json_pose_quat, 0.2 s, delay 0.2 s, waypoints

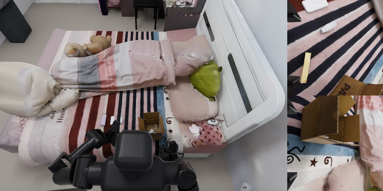R 265 -221 135, 82 15 -55, 17 -99 -2, 105. L 384 147 66, 53 -35 -77, -56 -83 -1, 105. Camera -108 -39 1360, 55 -1 -83, 0 -100 1
{"right": {"position": [0.265, -0.221, 0.135], "rotation": [0.048, -0.878, -0.071, -0.471], "gripper": 0.105}, "left": {"position": [0.384, 0.147, 0.066], "rotation": [0.096, 0.899, -0.275, 0.326], "gripper": 0.105}}

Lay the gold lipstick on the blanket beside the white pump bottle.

{"left": {"position": [0.363, 0.123, 0.062], "rotation": [0.112, 0.884, -0.318, 0.323], "gripper": 0.104}}
